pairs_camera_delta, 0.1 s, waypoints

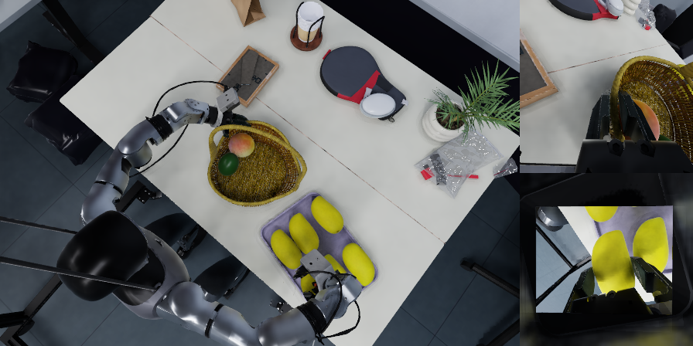R 140 289 945, -23 29 93, 80 -48 35, 58. L -36 -140 1078, 85 14 51, 25 75 -62, 11. Camera 1075, 0 -27 -96

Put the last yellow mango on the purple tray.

R: position x=-1 y=+10 z=+26 rotation rx=+3.9 ry=+0.8 rz=+0.6 grip=-39 | L: position x=+0 y=+0 z=+0 rotation rx=+0.0 ry=-0.6 rz=-0.2 grip=-11
